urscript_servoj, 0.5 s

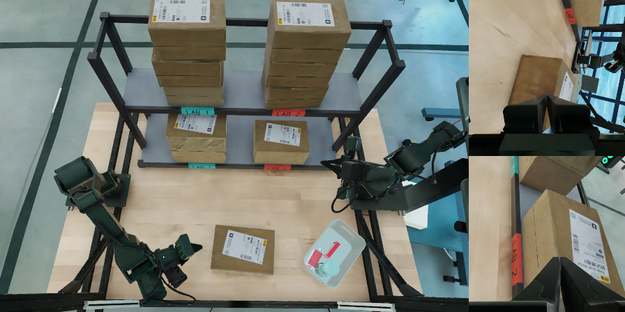R joints 33 32 37 -50 50 -1, 30 -257 226, 42 78 -46, 83 -12 55, 0. L joints -54 106 59 -20 -60 23, -211 133 106, 34 -82 -46, 21 -41 89, 0. Camera -331 45 1028, 43 -2 -90, 0 -100 3
servoj([0.5758, 0.5620, 0.6432, -0.8736, 0.8675, -0.0117]) # right
rq_move(255) # right
servoj([-0.9418, 1.8571, 1.0312, -0.3547, -1.0535, 0.4048]) # left
rq_move(255) # left

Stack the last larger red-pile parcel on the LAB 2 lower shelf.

servoj([0.6555, 0.8610, 0.7662, -0.8051, 0.8026, 0.3260]) # right
servoj([-0.9418, 1.8571, 1.0322, -0.3551, -1.0536, 0.4047]) # left
